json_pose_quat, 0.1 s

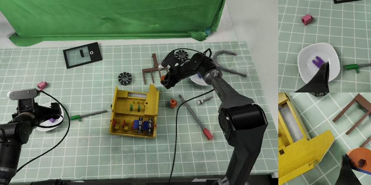R 443 -121 81, 20 44 -88, 83 -55 -8, 39. L 263 325 198, 64 8 -77, 12 -99 0, 76. Camera -1 -1 860, 44 0 -90, 0 -100 0
{"right": {"position": [0.443, -0.121, 0.081], "rotation": [0.151, -0.857, -0.452, -0.197], "gripper": 0.039}, "left": {"position": [0.263, 0.325, 0.198], "rotation": [0.020, -0.938, -0.056, -0.342], "gripper": 0.076}}

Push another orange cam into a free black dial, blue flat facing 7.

{"right": {"position": [0.456, -0.083, 0.103], "rotation": [0.155, -0.900, -0.356, -0.200], "gripper": 0.000}, "left": {"gripper": 0.077}}
